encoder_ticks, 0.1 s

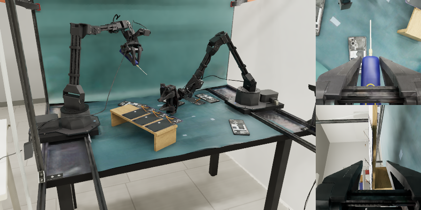R joints -14 35 31 -39 -67 107, 2 63 89, -38 92 -7, 2 -7 -100, 38. L joints 43 13 -13 -23 98 86, 212 124 261, -38 -17 -91, -68 72 15, 27. Camera -1128 477 553, 88 -31 -36, -33 -94 1
1884,2441,2400,1601,1286,3262,38,2534,2192,1900,1786,3166,3026,27

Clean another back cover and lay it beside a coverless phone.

1878,2451,2370,1588,1270,3268,38,2534,2192,1900,1786,3166,3026,0
